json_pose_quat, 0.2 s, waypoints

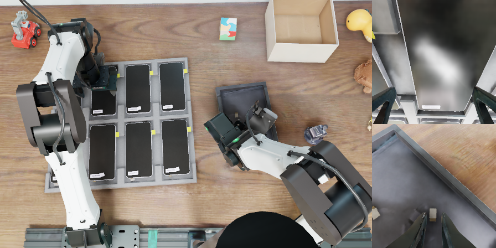R 295 -175 24, 53 -46 -72, -63 -78 3, 19. L 415 293 32, -15 1 -99, 7 -100 -2, 92. Camera 18 15 885, 33 1 -94, 0 -100 -2
{"right": {"position": [0.295, -0.175, 0.024], "rotation": [0.138, 0.874, -0.306, 0.351], "gripper": 0.019}, "left": {"position": [0.415, 0.293, 0.032], "rotation": [0.008, -0.996, -0.037, 0.077], "gripper": 0.092}}

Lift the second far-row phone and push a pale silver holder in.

{"right": {"position": [0.296, -0.174, 0.025], "rotation": [0.131, 0.874, -0.306, 0.354], "gripper": 0.020}, "left": {"position": [0.417, 0.284, 0.040], "rotation": [-0.003, -0.998, -0.032, 0.059]}}
